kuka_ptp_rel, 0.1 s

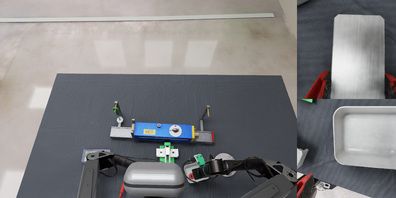R joints 22 115 -22 -24 -83 79, 209 -244 128, 4 15 -99, 25 -96 -14, 90. L joints -3 166 -48 40 78 -8, 177 -72 57, -13 -47 -87, -96 27 0, 50. Camera 62 -3 1261, 48 2 -88, -1 -100 -2

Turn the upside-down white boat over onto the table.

L: PTP_REL {A1 -1.03, A2 0.16, A3 0.70, A4 -0.68, A5 0.10, A6 -1.02}
L: GRIP(9.4)
